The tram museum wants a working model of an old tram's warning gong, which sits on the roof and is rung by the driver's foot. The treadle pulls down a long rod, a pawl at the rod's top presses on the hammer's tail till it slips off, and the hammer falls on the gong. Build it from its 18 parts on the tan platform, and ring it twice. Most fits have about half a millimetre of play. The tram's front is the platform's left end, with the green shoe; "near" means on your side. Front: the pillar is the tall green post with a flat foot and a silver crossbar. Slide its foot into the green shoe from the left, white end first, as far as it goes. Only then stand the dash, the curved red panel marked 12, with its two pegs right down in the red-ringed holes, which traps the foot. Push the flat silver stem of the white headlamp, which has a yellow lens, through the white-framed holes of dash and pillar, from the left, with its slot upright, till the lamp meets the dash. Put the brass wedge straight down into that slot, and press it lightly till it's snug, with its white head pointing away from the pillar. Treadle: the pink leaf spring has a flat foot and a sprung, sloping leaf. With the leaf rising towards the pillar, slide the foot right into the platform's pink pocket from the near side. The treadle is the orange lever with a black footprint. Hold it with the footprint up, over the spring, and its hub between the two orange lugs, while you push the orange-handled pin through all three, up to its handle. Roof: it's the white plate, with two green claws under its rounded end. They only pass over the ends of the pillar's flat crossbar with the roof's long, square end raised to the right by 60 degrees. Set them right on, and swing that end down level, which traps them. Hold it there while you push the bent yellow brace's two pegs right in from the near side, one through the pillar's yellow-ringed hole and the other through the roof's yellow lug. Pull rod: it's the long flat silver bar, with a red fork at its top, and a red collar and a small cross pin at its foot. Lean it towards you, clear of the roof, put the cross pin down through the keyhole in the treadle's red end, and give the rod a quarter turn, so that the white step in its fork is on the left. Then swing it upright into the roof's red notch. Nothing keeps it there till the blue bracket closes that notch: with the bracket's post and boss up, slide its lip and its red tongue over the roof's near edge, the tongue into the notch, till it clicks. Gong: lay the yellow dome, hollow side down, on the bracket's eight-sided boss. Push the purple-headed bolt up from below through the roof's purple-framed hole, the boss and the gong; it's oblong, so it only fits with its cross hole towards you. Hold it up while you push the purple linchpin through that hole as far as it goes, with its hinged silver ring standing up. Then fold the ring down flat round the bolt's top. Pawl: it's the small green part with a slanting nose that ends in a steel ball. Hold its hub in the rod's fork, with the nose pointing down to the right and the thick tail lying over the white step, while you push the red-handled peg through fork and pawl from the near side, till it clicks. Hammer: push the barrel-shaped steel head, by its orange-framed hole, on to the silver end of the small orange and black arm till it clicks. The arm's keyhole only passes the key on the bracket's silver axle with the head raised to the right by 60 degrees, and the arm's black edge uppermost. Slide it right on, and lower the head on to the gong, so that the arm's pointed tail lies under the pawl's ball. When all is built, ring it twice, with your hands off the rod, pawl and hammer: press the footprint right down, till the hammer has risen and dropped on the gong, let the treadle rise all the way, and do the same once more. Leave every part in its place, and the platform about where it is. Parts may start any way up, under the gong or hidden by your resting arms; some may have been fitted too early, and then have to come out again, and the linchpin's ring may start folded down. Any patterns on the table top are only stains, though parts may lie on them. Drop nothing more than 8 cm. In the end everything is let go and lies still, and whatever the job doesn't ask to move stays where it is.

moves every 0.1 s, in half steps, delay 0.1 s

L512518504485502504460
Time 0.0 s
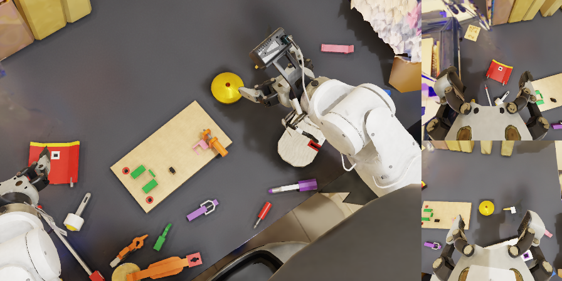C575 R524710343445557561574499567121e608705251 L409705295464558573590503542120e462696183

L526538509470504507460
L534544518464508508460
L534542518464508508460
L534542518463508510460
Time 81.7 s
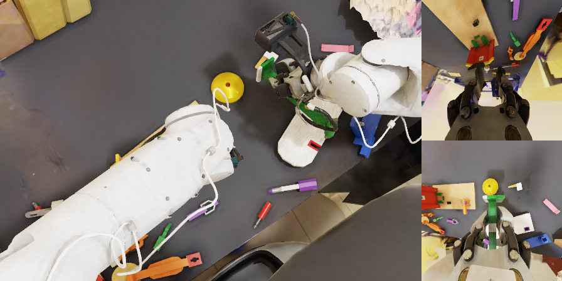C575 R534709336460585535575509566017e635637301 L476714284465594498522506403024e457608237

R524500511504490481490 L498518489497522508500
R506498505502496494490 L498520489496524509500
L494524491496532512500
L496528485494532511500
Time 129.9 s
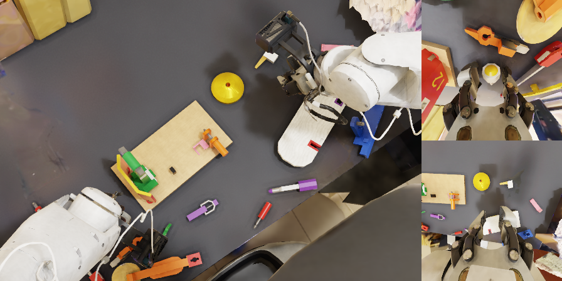C575 R537709338465587536572501569029e635635302 L447749267493600505449501414048e441616228

hold
hold
L500500497500500500460
L500500497500500500460
L498500499500500500464
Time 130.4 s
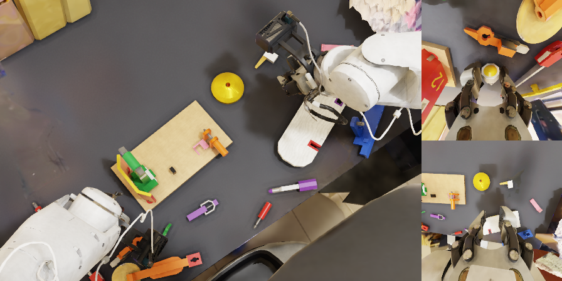C575 R537709338465587536572501569029e635635302 L447749267493600504448500414037e441616228

L498500499500500500464
L498500499500500500464
L498478499
L500454500
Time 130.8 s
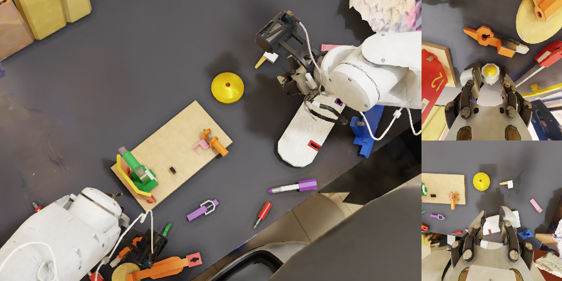C575 R537709338465587536572501569029e635635302 L447748266493600504448500414037e441614227

L500442503
L504442505
L505464504
L504486505
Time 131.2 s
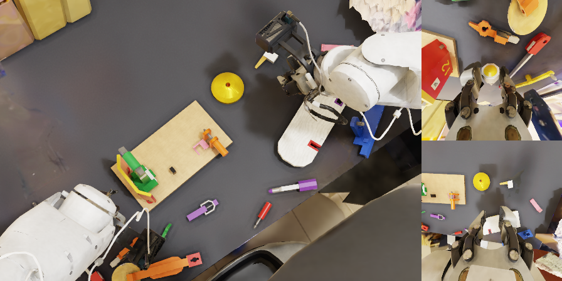C575 R537709338465587536572501569029e635635302 L447738267493600504448500414037e441608225

L504498501
hold
hold
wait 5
R476508482500490507471 L499494502499488494490
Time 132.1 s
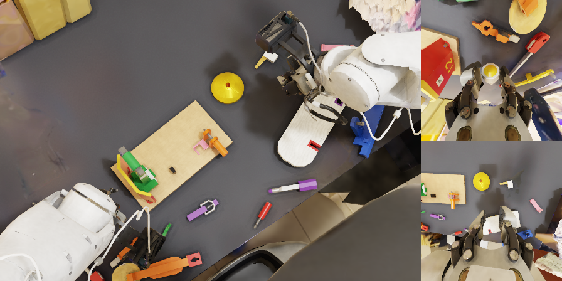C575 R537709338465587536572501569029e634635302 L447738267493600504448500414037e441607224

R452516464500480513471 L499488502498476489490
R456518459500480510484 L495486506500478490490
R456520459500480510500 L498486506498478489490
R448520456500476513500 L498486506500474487490
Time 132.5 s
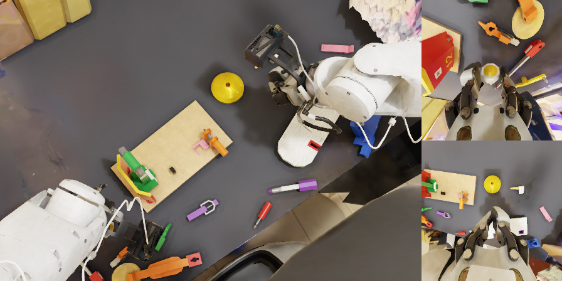C575 R527712331453582531562506578000e632636303 L448735267501600502463502407037e439607222

R456520459500480510500 L495488506500478490490
R457520460500480510500 L496488505498478489490
R448520456500478513500 L498486506500474487490
R456520462500482510500 L495486506500478490490
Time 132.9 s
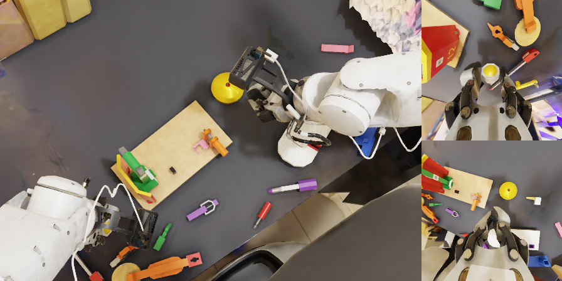C575 R517715323441577523548511587000e628637306 L448733267510599502481504402037e436607219

R456522462500480510500 L496486505500478490490
R450522460500476513500 L498486506500474487490
R458520463500480510500 L496488505498478489490
R458520463500482510500 L496488505498478489490
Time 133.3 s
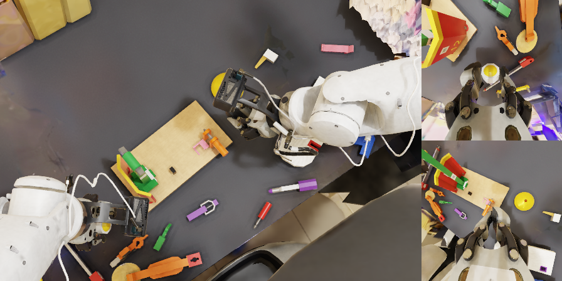C575 R507718315432572514534514593000e622640309 L448730268518598503497504400037e434607215

R448520459502478511500 L498486506498474489490
R456522462500480510500 L495488504499478492490
R456520462500480510500 L496488505500478490490
R450522460502478511500 L496488505500474487490
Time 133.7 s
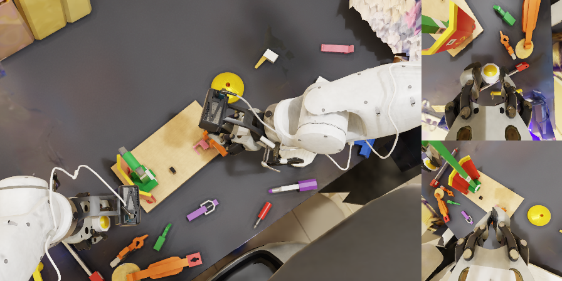C575 R498721308424565504519515597000e615642312 L448727269525597506515502401037e432607213

R454520461502480511500 L494488505500478490490
R456522462502482511500 L493490502499478492490
R450522460500478513500 L493488502498474489490
R456520462500480510500 L492492501497478490490
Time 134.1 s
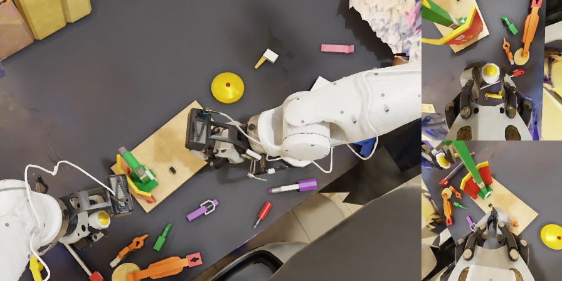C575 R487724299419558493502515599000e606646314 L449725270533594510532499405037e430607210

R454520465500482510500 L493492502497478490490
R447518458500478513500 L496492502498474489490
R455518464502480511500 L493494500497478490490
R454518465502482511500 L493494500497478490490
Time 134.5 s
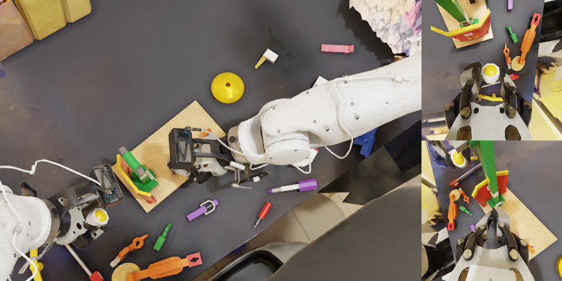C575 R478727292416551481486514598000e596651315 L448723270538591514547494412037e429607207

R449520462502480514500 L494492501498474489490
R453518462502480511500 L493494500499478492490
R478512483500490503500e467506498 L496494499497474488490
R494502498 L496492502498468483490
